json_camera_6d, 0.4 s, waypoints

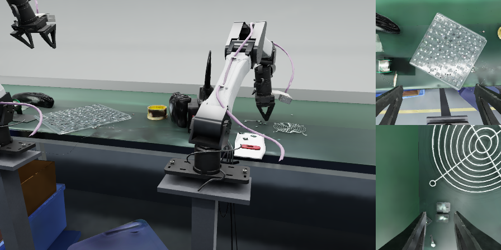R 305 -36 1061, 16 93 32, -17 34 -92, 34. L -524 -288 972, 13 70 70, 97 7 -25, 90. Camera 337, 0 -95 -32
{"right": {"position": [0.305, -0.036, 1.061], "rotation": [0.971, -0.094, -0.218, -0.174, 0.343, -0.923], "gripper": 0.034}, "left": {"position": [-0.524, -0.288, 0.972], "rotation": [0.224, -0.707, 0.671, 0.966, 0.067, -0.251], "gripper": 0.090}}

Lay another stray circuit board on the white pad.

{"right": {"position": [0.307, -0.031, 1.061], "rotation": [0.968, -0.080, -0.236, -0.197, 0.332, -0.922], "gripper": 0.034}, "left": {"position": [-0.524, -0.288, 0.972], "rotation": [0.224, -0.707, 0.671, 0.966, 0.067, -0.251], "gripper": 0.090}}
